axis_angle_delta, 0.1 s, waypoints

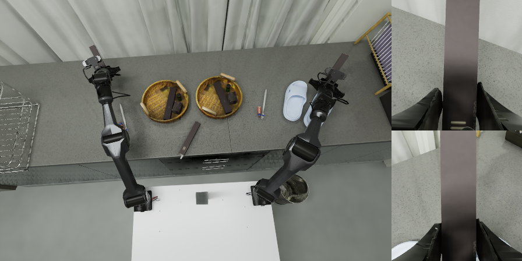R 471 -619 142, 73 -50 -47, -57 -82 0, 27. L 616 446 129, 70 30 -65, 40 -92 1, 27. Camera -43 -8 1017, 33 2 -94, -5 -100 -3

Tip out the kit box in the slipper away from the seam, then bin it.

right position: -12.4 -6.3 -0.5; rotation: -0.26 -0.30 -0.92 17.0; gripper: 2.5
left position: -0.1 -0.1 0.0; rotation: 0.53 -0.68 -0.51 0.3; gripper: 2.5
